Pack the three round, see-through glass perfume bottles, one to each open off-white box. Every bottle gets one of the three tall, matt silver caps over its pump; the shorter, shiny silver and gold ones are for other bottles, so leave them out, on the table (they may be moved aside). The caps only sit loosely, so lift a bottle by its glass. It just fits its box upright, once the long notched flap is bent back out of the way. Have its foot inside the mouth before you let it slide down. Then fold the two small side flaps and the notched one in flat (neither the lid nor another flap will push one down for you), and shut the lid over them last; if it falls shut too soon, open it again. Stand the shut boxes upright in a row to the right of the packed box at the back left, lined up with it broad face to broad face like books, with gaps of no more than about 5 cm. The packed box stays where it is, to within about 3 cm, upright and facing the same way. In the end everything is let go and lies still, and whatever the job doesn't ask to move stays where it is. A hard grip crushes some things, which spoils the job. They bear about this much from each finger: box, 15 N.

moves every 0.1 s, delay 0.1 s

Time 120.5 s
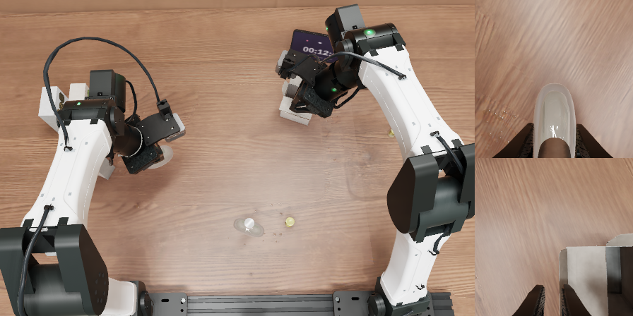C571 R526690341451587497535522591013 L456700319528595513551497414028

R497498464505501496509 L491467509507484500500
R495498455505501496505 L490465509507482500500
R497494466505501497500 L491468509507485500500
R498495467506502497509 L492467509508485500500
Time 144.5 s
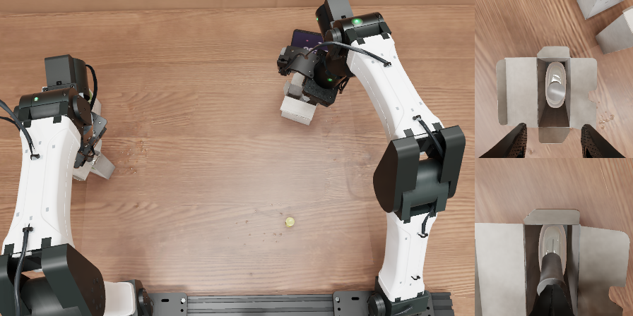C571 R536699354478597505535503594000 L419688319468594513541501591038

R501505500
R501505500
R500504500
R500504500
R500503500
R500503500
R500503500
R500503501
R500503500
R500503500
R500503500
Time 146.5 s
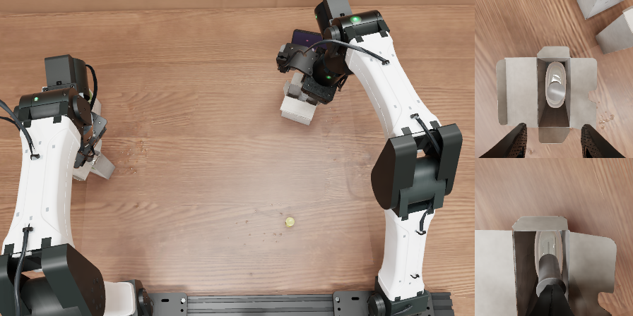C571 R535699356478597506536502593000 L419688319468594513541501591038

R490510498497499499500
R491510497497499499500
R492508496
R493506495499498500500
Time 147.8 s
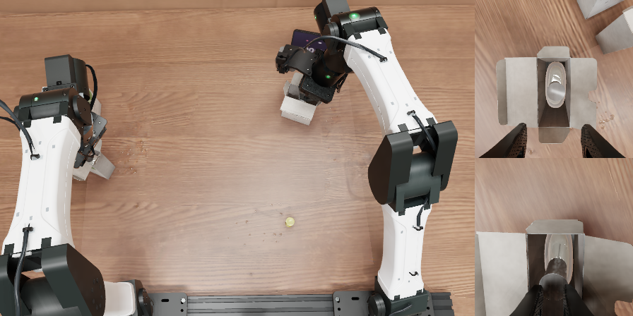C571 R535700354474596500536510593018 L419688319468594513541501591038

R512450494515499518515
R504455494513498514510
R498457495511497510510
R495458498511497508510
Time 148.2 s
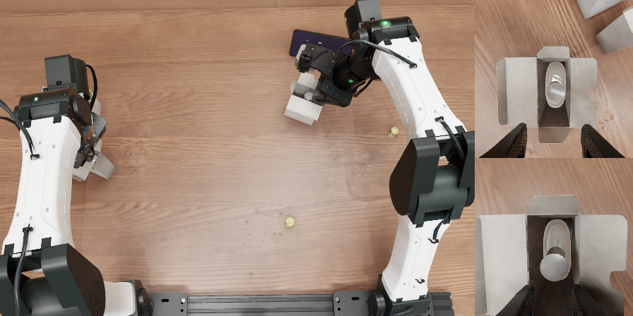C571 R540697352463593504537511592026 L419688319468594513541501591038

R496459499511498506510
R497460500511498506510
R497460500511498505510
R498462501510499505510
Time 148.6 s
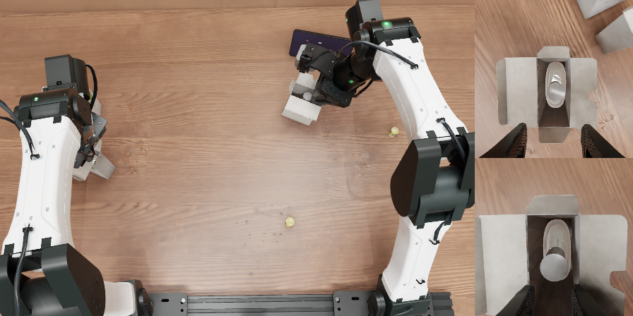C571 R539696352460592505536511593026 L419688319468594513541501591038

R499469500508499503510
R500479501506500502510
R500489501503500501510
R501497501501500500510
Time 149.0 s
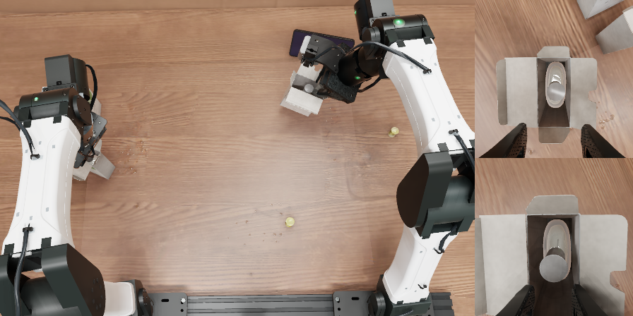C571 R539688352457589511535505594026 L419688319468594513541501591038

R501500500500500499510
R501500500500500499510
R501500500500500499510
R499509502497501496510
R497517504494502492510
R496522506492502489510
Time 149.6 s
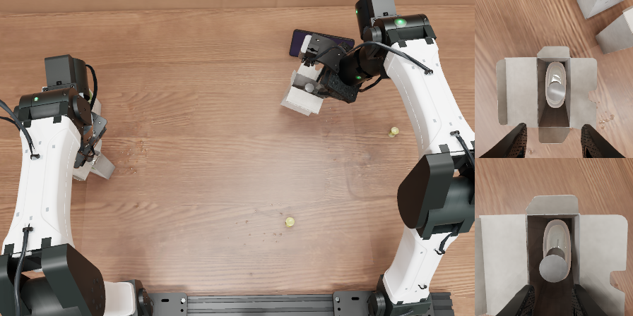C571 R539687352457590511535505594026 L419688319468594513541501591038

R494529508491502489510
R493534505489501490510
R495533505489501491510
R496528504493501493510
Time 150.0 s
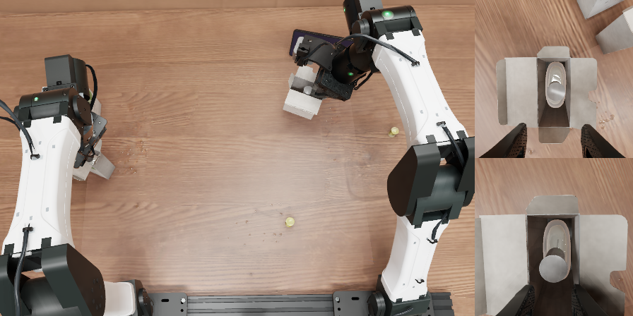C571 R538691353465593504535509593026 L419688319468594513541501591038

R497525502496501495510
R496521501497501496510
R496523498496501497510
R497522497496501497510
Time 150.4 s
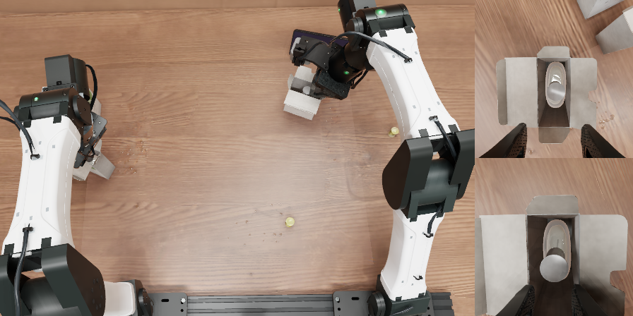C571 R539694354467594504536509593026 L419688319468594513541501591038

R497520496495501497510
R496516496496501497510
R496515496496501497510
R496515496496501497510
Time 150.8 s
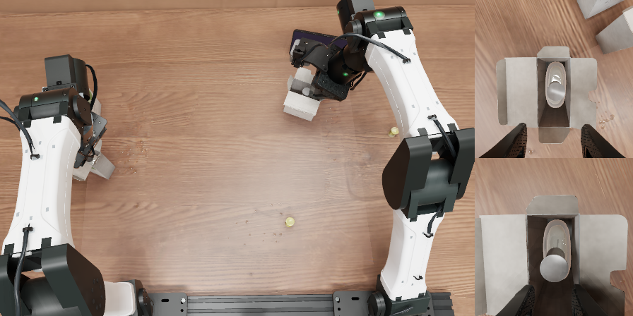C571 R539695354467594504536509593026 L419688319468594513541501591038

R496514496496500497510
R497513497497500498495
R499512498497500498495
R501511499497501498493
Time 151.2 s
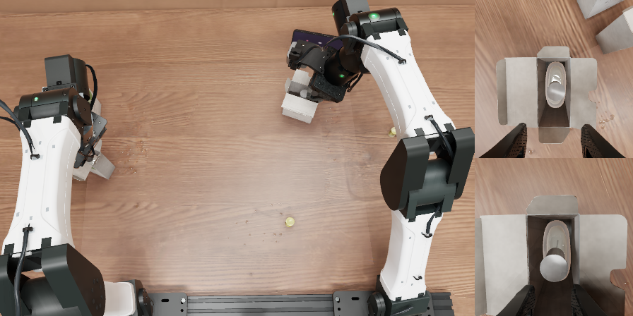C571 R537696354468595503536509593024 L419688319468594513541501591038

R501510499497500498493
R501509499498500499493
R501504499499500499493
R501500499500500500494
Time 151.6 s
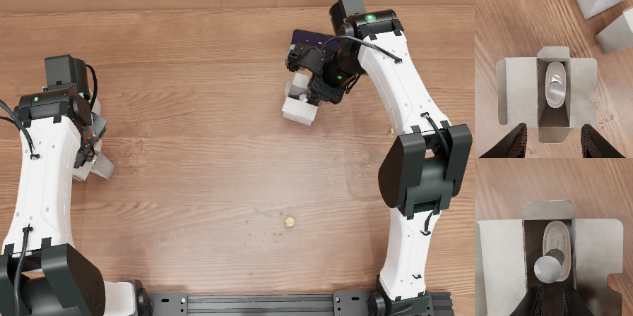C571 R537699353469595501537511592014 L419688319468594513541501591038

hold
hold
hold
hold
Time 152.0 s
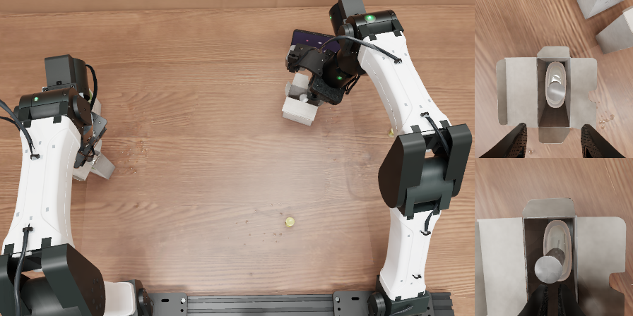C571 R537699353470595501537511592009 L419688319468594513541501591038

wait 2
R500498501
R500490503
R500482504
R501468505504499503500
R502460508508499506500
R504469503509499506495
